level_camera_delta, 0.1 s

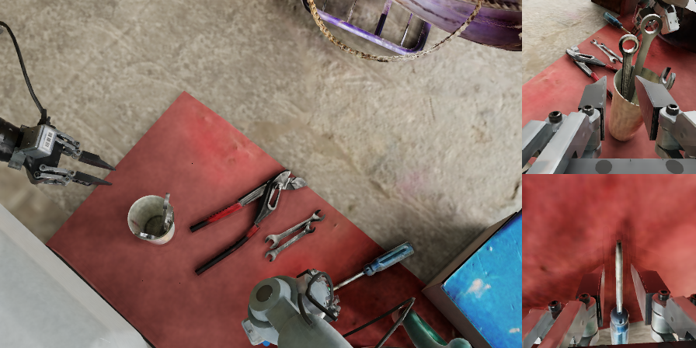R 126 1344 97, 33 93 17, -47 0 88, 25. L -245 1156 265, 89 41 -22, -17 -16 -97, 24. Camera 1362, 0 97 23, 100 0 0

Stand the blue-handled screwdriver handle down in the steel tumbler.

R500503501500500500499 L497493503501500502499
